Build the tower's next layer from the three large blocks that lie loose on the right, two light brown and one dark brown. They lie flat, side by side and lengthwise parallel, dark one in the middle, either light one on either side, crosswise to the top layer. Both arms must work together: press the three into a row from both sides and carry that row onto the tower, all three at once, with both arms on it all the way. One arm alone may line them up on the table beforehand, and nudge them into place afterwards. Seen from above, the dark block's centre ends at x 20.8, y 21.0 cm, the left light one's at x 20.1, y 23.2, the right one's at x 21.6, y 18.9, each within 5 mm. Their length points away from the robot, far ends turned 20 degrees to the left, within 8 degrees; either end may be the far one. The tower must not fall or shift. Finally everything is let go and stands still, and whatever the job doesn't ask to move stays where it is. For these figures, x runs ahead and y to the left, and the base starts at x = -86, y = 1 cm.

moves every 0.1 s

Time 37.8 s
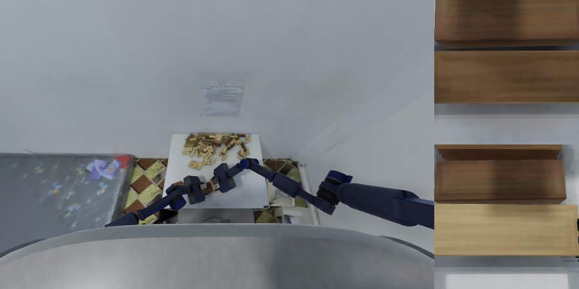C563 R493733295446581479464500593065e594631264 L480734290546587518537500407065e389640219 E500563

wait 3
R499503498 L501501501500499500490
R498506497500499500490 L503501501500498500490
R497505497 L504500502
R496502497 L505500503
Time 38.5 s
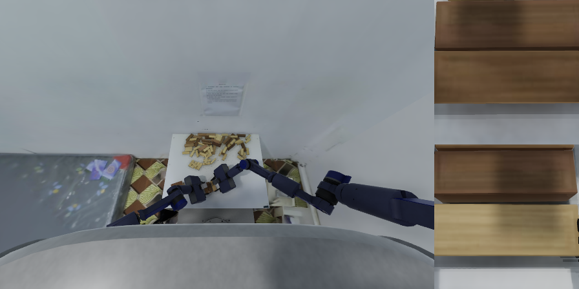C563 R493735295446582479463500593065e592631264 L481735291545587518538500407065e390640219 E500563

R495500497 L505499502
R495498496 L505497502
R497498497 L503498501
hold
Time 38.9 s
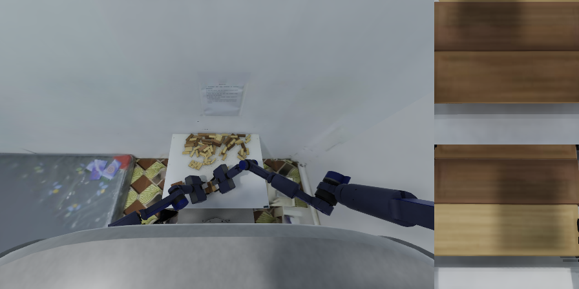C563 R493735294447582480463499593065e592632264 L482735291545588518538500407065e392640219 E500563

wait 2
L501499501
R498498499 L502498501
R498494499 L502495501
R499492500 L501491501
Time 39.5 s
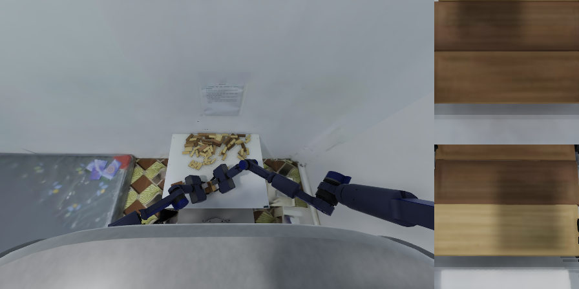C563 R493734294447582480463499593065e593632264 L482734291544588518538500407065e391640219 E500563

R499487500 L501486500
R499483500 L501484500
R500490500 L502490501
R499497500 L501497501
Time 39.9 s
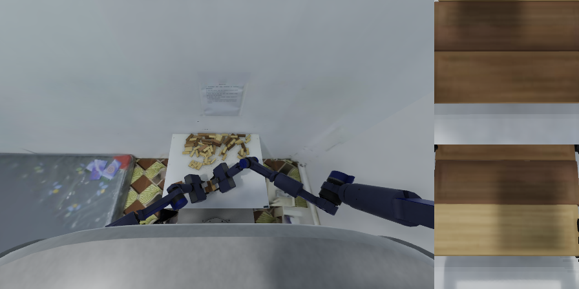C563 R493729294447582480463499593065e596632264 L482729291544588518538500407065e390640218 E500563

hold
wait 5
R496487499 L498487500
R492476499 L495475500
R490471499 L492470500
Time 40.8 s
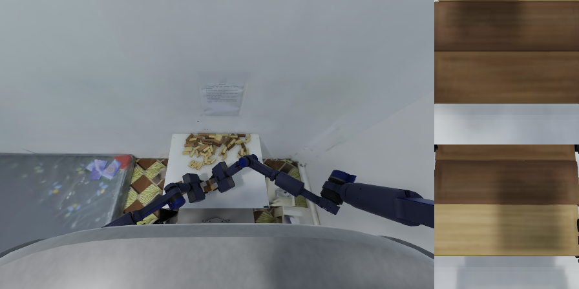C563 R491724294447582480463499593065e597631264 L480724291544588518538500407065e388639217 E500563

R489471499 L490471500
R483473499 L485473499
R478478498 L480478499
R473485498500501500490 L475486499500500499490
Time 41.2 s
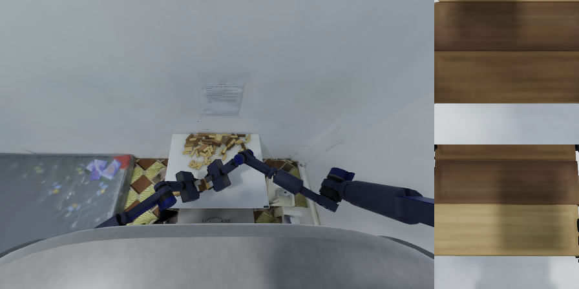C563 R483713294447582480464500593065e595630266 L472713291544588518537500407065e380638214 E500563

R469491498 L471491498
R467496497 L470496498
R467498497 L470500498500500500490
R466499497 L469500498
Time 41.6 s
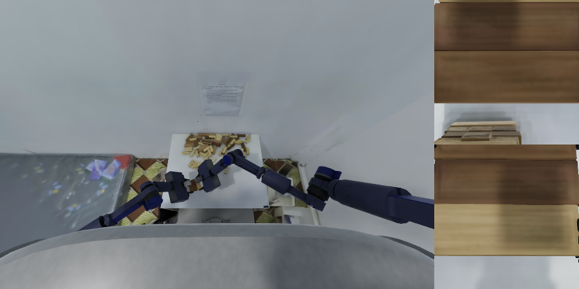C563 R472711293447582480464499593065e584629267 L461711289544588518537500407065e371635211 E500563

R466499497 L469499498
R467499498500501500490 L470500498500501499490
R466498497 L469500498
R470498497 L473500499
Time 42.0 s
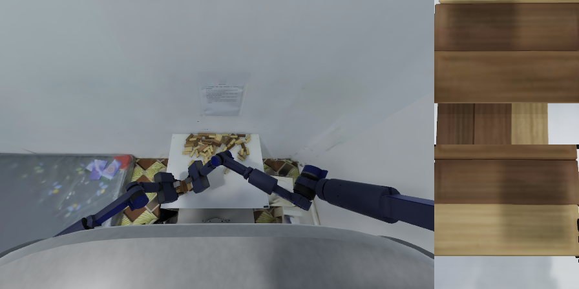C563 R458712291447583480465500594065e570626267 L447711288545588517536500407065e360631209 E500563

R476499498 L478499499
R480499499500501501490 L483499500
R483498499 L486499500
R491499499 L493499500
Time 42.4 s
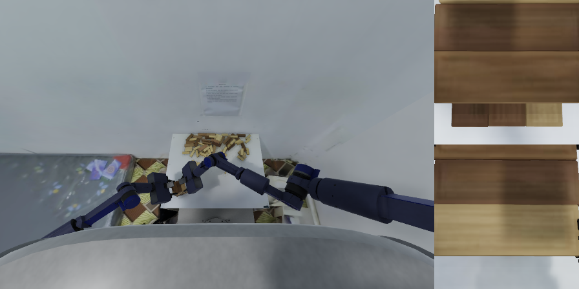C563 R450712290447582481465499594065e561622267 L438711288545588517536500407065e354628207 E500563

R496499499
hold
hold
L502499501
L502499501
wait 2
R493503499 L496503499
R487506498 L491506498
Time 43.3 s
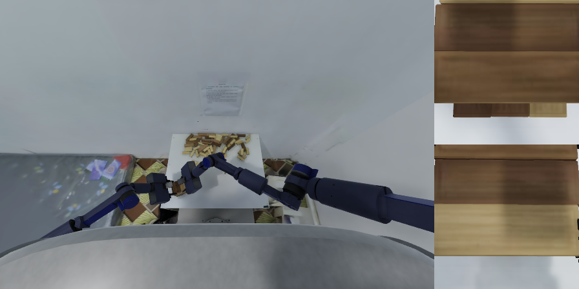C563 R448713290447582481465499594065e559621267 L436712287545588517536500407065e353627207 E500563

R491506498 L493506499
R495505499 L496506500
R498505500 L500505500
R498505500 L501505500
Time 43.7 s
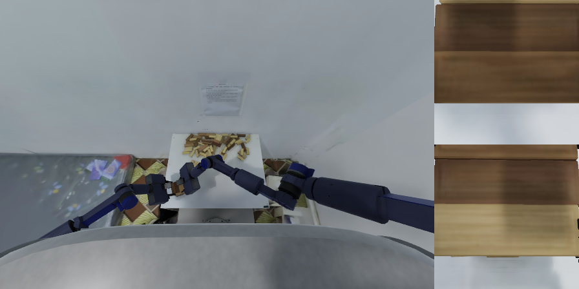C563 R446715290446582481465499594065e555619267 L435715287545588517536500407065e352627206 E500563

R499503500 L501503500
hold
hold
hold
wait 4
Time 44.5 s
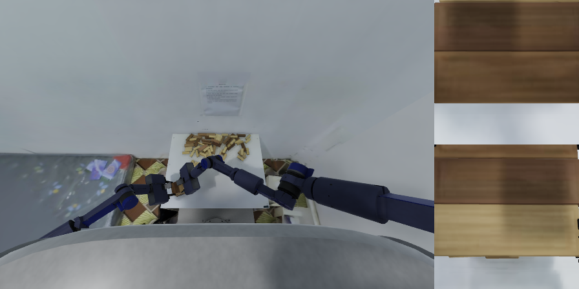C563 R446716290446582481465499594065e554618267 L435715287545588517536500407065e352627206 E500563

R500500499499501500518 L500499500500500500518
R500499500499501500518 L500499500500500500518
R502489501500500500510 L499491500500500500510
R503479501 L497484499
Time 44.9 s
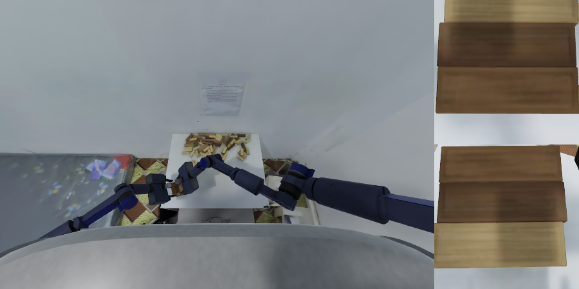C563 R444713290445581481467500594082e555619266 L436713287546587518536500407082e352627206 E500563

R509477502 L497482498
R516477505 L496480499
R522476509 L496477499
R528477510 L496473498
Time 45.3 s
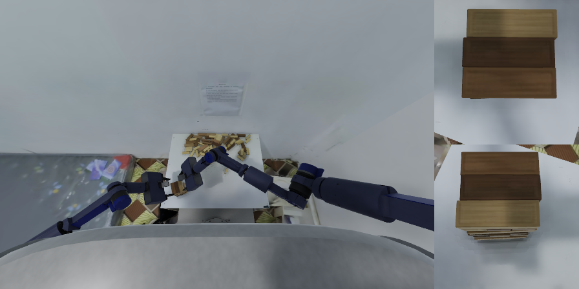C563 R452701293445581481466499594082e567624268 L435703287546587518536500407082e349624205 E500563

R531477511 L495471498
R531476511 L495470499
R518488507 L497483499
R505498502 L499497499
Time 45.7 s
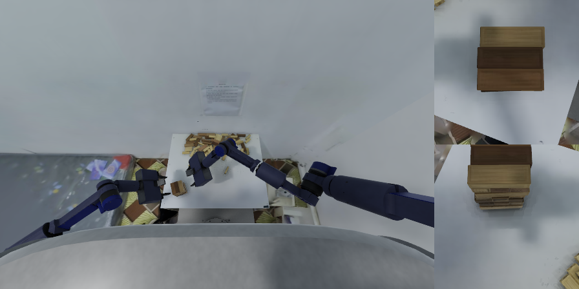C563 R462694297445582481466499594082e578626270 L433693287546587518536500407082e346622204 E500563

hold
hold
hold
hold
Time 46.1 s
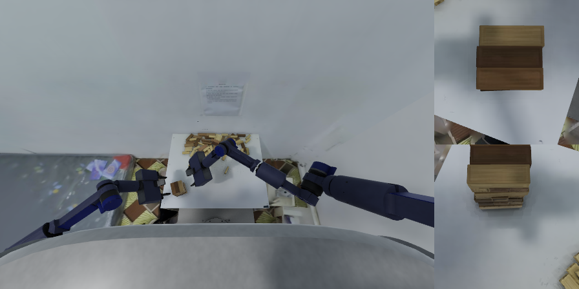C563 R462694297445582481466499594082e578626270 L433693287546587518536500407082e346622204 E500563

hold
hold
hold
hold
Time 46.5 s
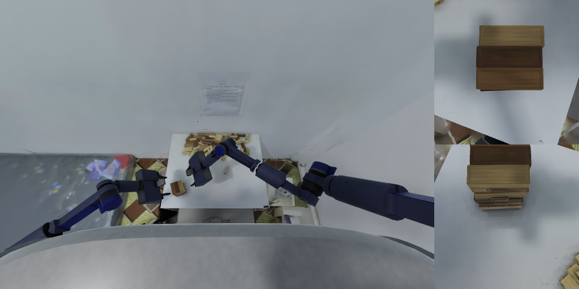C563 R461694297445582481466499594082e578626270 L433693287546587518536500407082e346622204 E500563

hold
hold
hold
hold
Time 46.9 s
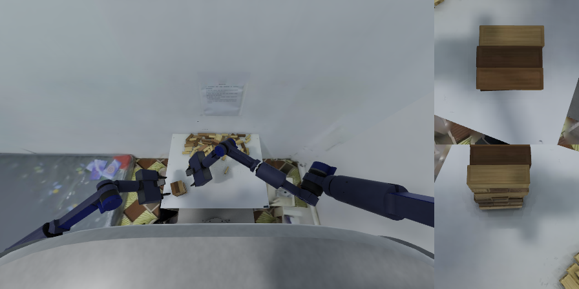C563 R461694297445582481466499594082e578626270 L433693287546587518536500407082e346622204 E500563

done
